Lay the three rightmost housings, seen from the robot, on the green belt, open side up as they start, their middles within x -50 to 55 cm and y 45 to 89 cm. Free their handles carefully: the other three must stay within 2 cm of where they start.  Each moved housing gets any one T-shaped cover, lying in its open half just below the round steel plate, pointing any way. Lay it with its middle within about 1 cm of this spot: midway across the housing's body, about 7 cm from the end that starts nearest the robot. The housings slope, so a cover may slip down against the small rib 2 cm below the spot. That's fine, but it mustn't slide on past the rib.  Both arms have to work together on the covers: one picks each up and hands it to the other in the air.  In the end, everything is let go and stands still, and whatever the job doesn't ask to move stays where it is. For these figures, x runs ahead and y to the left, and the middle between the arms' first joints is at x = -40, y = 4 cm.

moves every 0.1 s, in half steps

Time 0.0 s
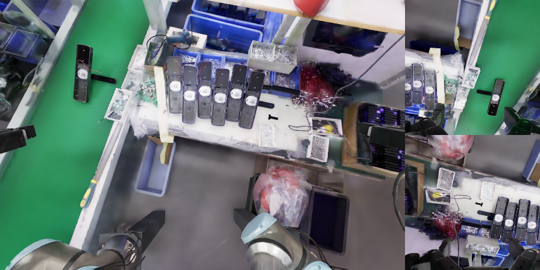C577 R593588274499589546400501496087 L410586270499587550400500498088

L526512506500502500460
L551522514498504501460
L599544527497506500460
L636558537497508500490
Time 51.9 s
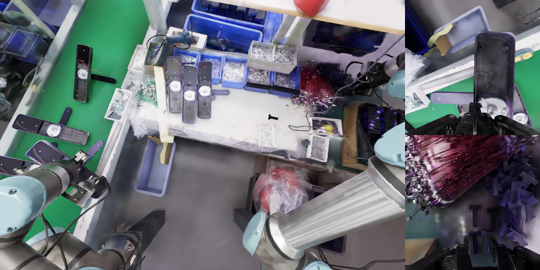C577 R674680347503599512522488597033 L400646256467591526440501420003

L306508376498460501497
L307508375498460501497
L307508375498460501497
L309508376500460500497
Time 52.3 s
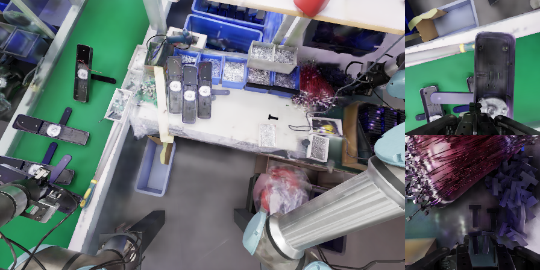C577 R674680347503599512522488597033 L379647243463591520452500412003

L309508376500460500497
L309508376500460500497
L318530384497462500497
L329550394497466500497
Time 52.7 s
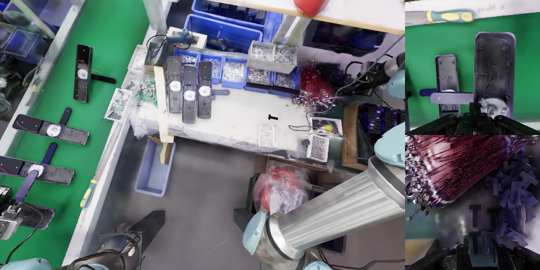C577 R674680347503599512522488597033 L354648228460591513469500405003

L365586421499474498497
L397616443500482500497
L429628466500490500497
L452632480
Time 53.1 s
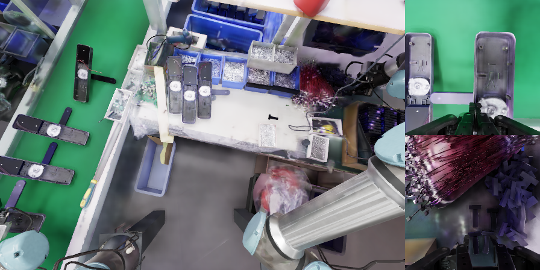C577 R674680347503599512522488597033 L340658221459591510477500403003

L473616489
L485600492
L495576494
L498556494
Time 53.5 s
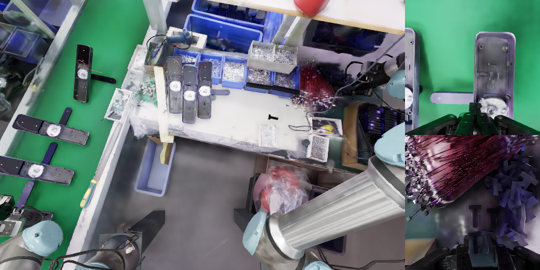C577 R674680347503599512522488597033 L337672220459591510478500402003

L500542494
L502532496
L502524496
L502516496
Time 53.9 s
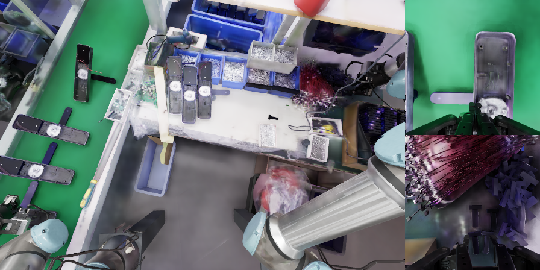C577 R674680347503599512522488597033 L337676220459591510478500402003

L500510497
L502508499
L502506499
L503504497
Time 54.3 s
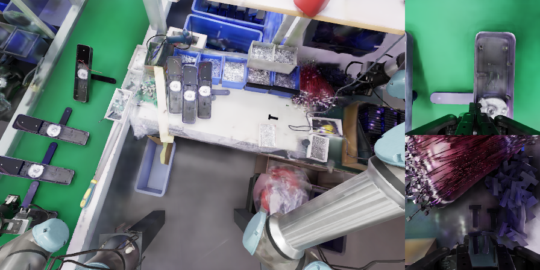C577 R674680347503599512522488597033 L337676220459591510478500402003

L503504497
L502502499
L502502499
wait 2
R482516497490496503500
R465532496478492505500
R462548495475490505500
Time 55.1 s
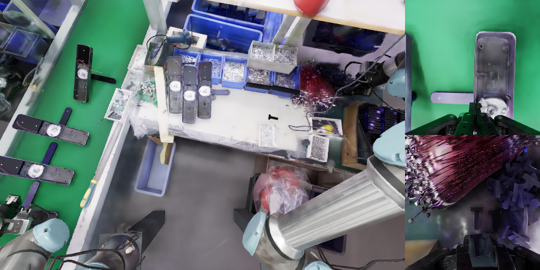C577 R673681347502599510521490597033 L337677219459591509478500402003

R465560496477490504500
R476548497484492503500
R486534499491496502500
R493520501494498502500
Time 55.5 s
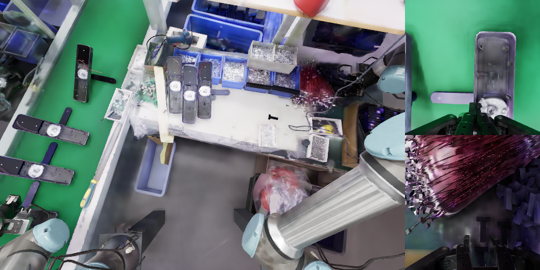C577 R669687346500600501517499598033 L337677219459591509478500402003

R496512501
R498508501
R498506501
hold
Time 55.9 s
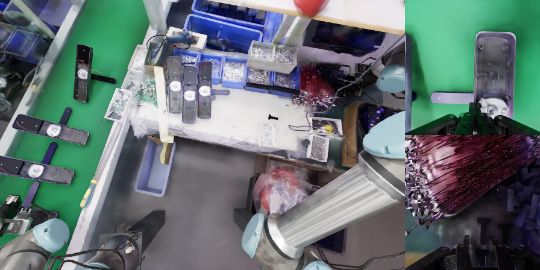C577 R668688346500600500517500599033 L337677219459591509478500402003

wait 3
R500500500
R502502499
R502504499
R502506499
R502508499
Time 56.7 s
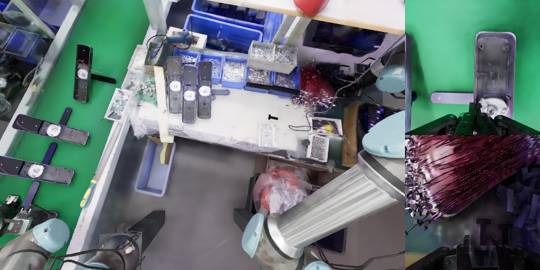C577 R668689346500600500517500599033 L337677219459591509478500402003

R500510497
R499510498
R499510498
R502510499
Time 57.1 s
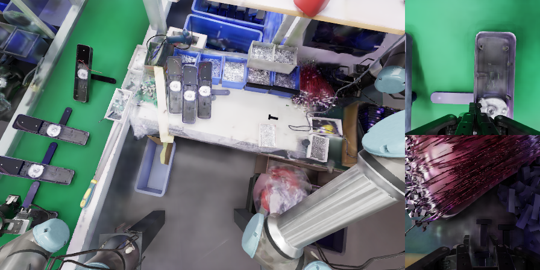C577 R668690346500600500517500599033 L337677219459591509478500402003

R502510499
R502510499
R502510499
R500510497
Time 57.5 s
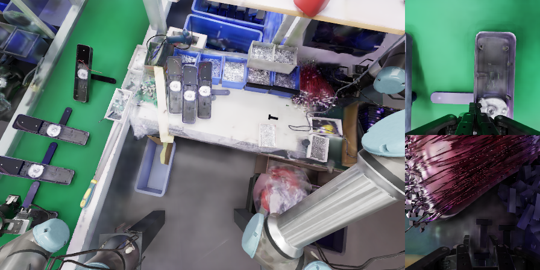C577 R668691347500600500517500599033 L337677219459591509478500402003

R500500500
hold
R499498498
R499496498
R500494500
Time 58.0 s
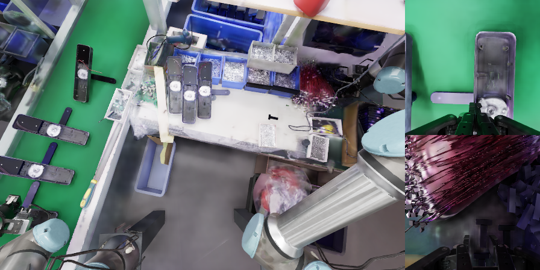C577 R668691347500600500517500599033 L337677219459591509478500402003

R500494500
R500494500
R500496500
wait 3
R505496503
R511496507
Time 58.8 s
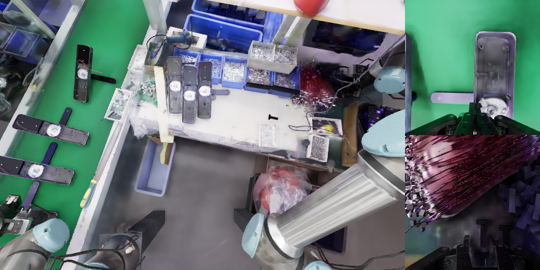C577 R668690346499600500517500599033 L337677219459591509478500402003

R519498507
R527500504
R530506498
R533506496
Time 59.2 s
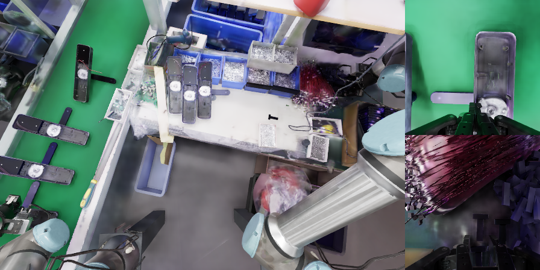C577 R671689347500600500517500599033 L337677219459591509478500402003

R525506495
R517506496
R510506497
R506506498
